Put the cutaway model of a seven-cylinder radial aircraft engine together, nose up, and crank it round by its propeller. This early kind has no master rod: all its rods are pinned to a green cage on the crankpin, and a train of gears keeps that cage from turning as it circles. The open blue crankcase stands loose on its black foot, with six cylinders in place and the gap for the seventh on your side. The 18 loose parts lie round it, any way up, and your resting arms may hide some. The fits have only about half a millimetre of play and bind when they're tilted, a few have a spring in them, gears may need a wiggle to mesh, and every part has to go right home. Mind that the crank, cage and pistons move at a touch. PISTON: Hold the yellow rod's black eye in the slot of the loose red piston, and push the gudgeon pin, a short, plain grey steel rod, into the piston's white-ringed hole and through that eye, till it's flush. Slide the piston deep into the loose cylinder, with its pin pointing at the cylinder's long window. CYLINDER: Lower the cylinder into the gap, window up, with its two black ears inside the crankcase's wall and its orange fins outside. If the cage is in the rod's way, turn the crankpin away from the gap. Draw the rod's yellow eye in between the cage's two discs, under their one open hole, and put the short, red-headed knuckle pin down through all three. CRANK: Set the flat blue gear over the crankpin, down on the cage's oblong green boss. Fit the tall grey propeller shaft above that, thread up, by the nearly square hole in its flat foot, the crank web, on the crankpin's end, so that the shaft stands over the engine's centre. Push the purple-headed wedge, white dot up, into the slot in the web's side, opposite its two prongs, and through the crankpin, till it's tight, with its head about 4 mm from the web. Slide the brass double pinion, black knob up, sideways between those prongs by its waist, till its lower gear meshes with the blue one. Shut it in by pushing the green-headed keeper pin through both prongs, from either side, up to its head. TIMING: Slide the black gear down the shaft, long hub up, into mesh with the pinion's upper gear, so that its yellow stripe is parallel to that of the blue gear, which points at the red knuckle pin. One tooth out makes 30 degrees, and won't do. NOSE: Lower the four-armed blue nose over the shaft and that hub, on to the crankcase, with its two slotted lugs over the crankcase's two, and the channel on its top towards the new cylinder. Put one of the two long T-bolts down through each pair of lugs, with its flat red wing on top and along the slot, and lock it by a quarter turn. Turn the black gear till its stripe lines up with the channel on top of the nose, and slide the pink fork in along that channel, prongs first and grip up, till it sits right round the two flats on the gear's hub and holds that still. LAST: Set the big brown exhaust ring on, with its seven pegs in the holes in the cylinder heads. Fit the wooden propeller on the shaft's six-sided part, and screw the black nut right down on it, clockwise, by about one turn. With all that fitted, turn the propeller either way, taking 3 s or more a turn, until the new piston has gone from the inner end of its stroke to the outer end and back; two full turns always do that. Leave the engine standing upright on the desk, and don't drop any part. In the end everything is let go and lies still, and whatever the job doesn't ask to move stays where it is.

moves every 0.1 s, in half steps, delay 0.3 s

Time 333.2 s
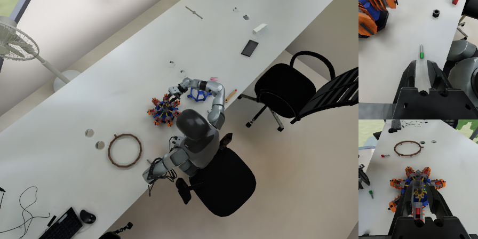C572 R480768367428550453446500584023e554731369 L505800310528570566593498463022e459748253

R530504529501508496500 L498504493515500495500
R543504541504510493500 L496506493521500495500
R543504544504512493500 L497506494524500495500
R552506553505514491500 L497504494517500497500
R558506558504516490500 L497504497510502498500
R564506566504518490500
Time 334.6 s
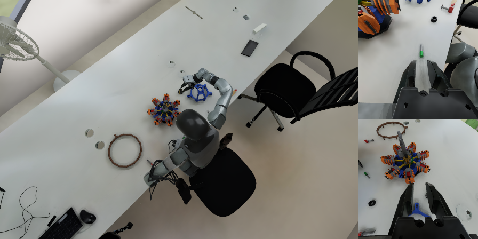C572 R506770391427563473466501594023e564727366 L504801308530559575593499463022e461747250

R503500506
R504506504
R506508503
R504506504
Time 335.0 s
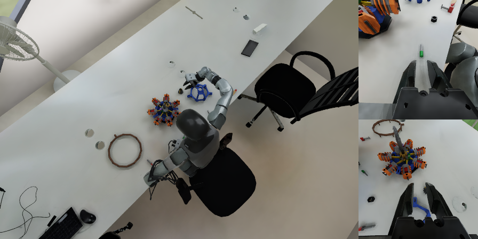C572 R507770393427563475468500595023e565728366 L504802308530559575593499463022e461747250

R501504501
hold
hold
hold
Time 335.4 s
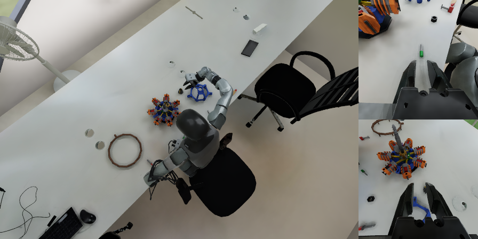C572 R508771394427564476468500595023e565728366 L504802308530559575593499463022e461747250

L502502504
L503504506
L504508510
L504508510
L503510511
L502510510500498497500
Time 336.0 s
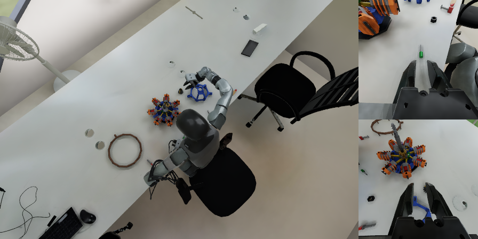C572 R508771394428565475468501595023e565728366 L505802309531559575593499462022e461748250

L502510513
L500506511
L502506513
L503508511
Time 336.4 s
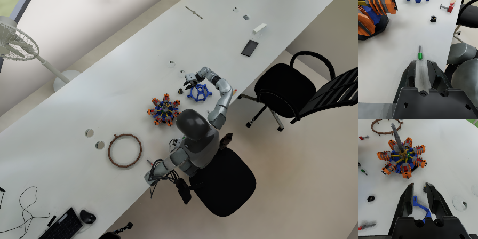C572 R508771394428564475468501595023e565728366 L506804311531558575593499462022e462750251

L505508513
L500508511
L500508511
L502508513
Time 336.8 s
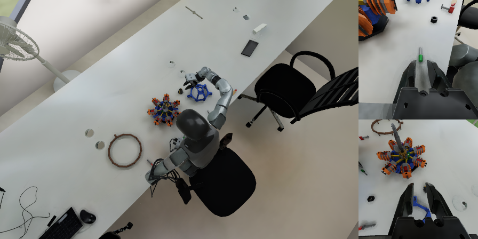C572 R508771394428564475468501595023e565728366 L507804313532558575592498462022e462752252

L502508513
L499506510
L497508506
L499510504
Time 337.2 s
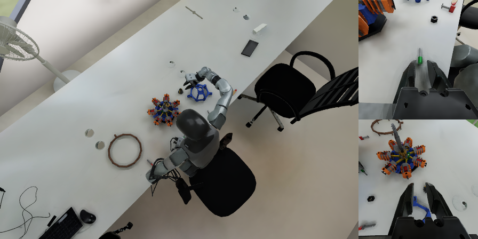C572 R508771394428564475468501595023e565728366 L508806314532558575592498462022e462754253

L499510504
L500506503
L499506499
L499506499
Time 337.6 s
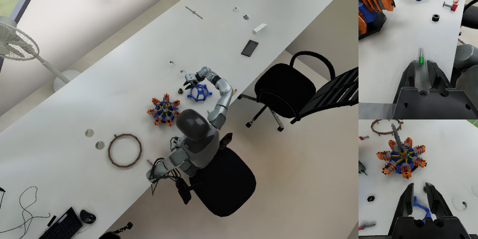C572 R508771394428564475468501595023e565728366 L507807315531557576593499463022e463755254

L499506499
L499506499
L500500500500500500500
hold
hold
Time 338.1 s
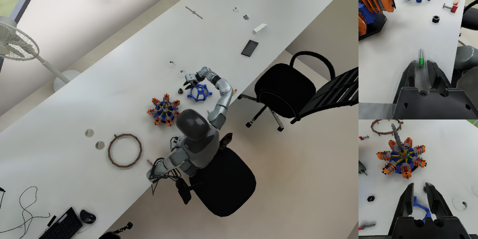C572 R508771394428564475468501595023e565728366 L507807316532557576593498463022e463756254

hold
L500500500500500500487
L500498500500500500487
L501498499500500500483
L501498499500500500490
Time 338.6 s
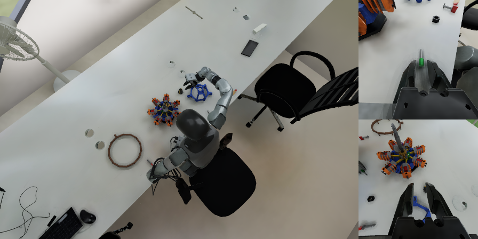C572 R508771394428564475468501595023e565728366 L507807316531557576593499463017e463756254

L501498499500500500492
L500498500499500499492
L500498500499500499492
hold
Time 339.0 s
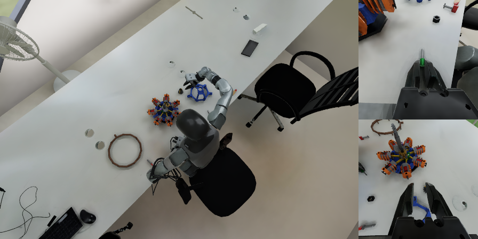C572 R508771394428564475468501595023e565728366 L507807316531557576593499463009e463756254

hold
hold
hold
R483500483499496501500 L499474504503498500492
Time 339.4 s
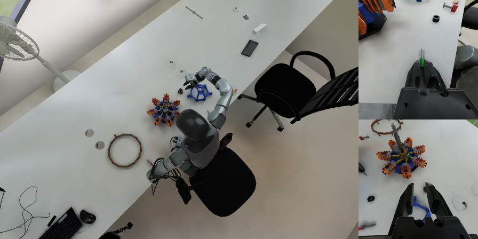C572 R508771394428564475468501595023e564728366 L507807315532558575593498463009e463755254

R467502468497490506500 L497450506
R452502452496486507500 L489442529511484500492
R446502449496486510500 L484448548517470497492
R435502438496484510500 L479460563521460495492
R426504430495482511500 L475466564521458495492
R423504427495480511500 L466466576522450491491
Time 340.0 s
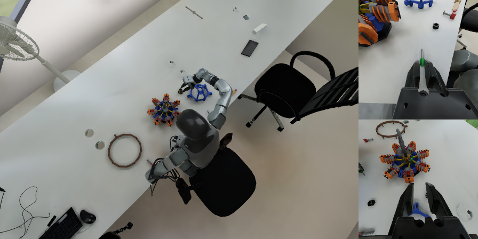C572 R501771387427561470462501593023e563729367 L506799319526555580595500470009e462755254

R429504430495482511500 L458468584522442488492
R441502443496486510505 L455468587518440481491
R452502454496488507505e475526501 L452470582515440478491e559558537
R457502459497488506506e473528499 L454474575508444474491e558550541
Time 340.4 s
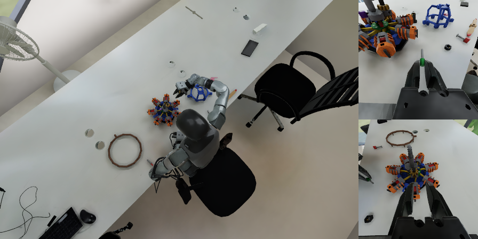C572 R488772375427555459452501588023e559732367 L502793331505543590600496497009e468762258

R454498459499488507500 L455476573504448473492
R471496475500494506500 L456478569499454472492
R486496489 L462478566498458470491
R496494499 L463482559496462469491
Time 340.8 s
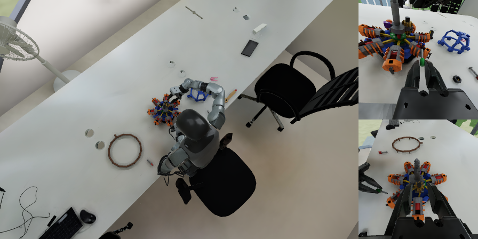C572 R480773367428551453446502584030e554736368 L496788345481538590594480528009e477771266

R497496500 L467482557496466469491
R499496499 L474490536497478480491
R497496497 L486496517498488490491
R497496497 L492500503e511502503
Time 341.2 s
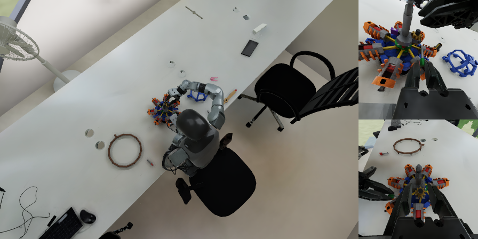C572 R478773366428550452445501584030e552737368 L491785356469544584580465548009e482775276

L496496504
L499494504
L497490506
L499492504
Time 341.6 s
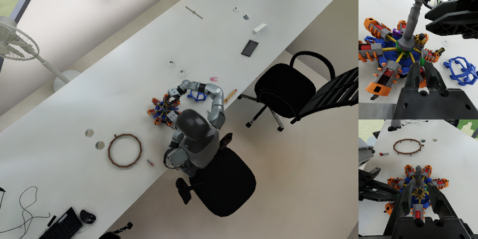C572 R478773366428550452445501584030e552737368 L490785357467548582576462553009e484775279

L497496503
hold
hold
hold
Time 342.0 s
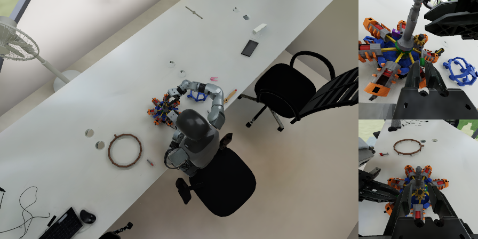C572 R478773366428550452445501584030e552737368 L489784358467546582576462553009e485776279

hold
R497504497
R491506495
R490508493
R491508495501502499500
R493508496
R493508496
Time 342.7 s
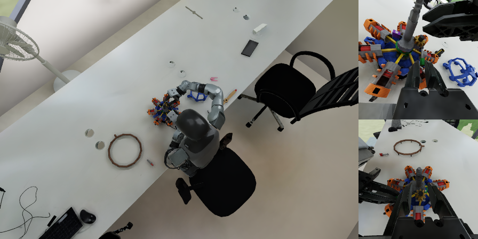C572 R477773364428549452445500583030e552738368 L489784358466546582576462553009e485776279

R493506493500502500500
R493506496
R493504496
R497506497
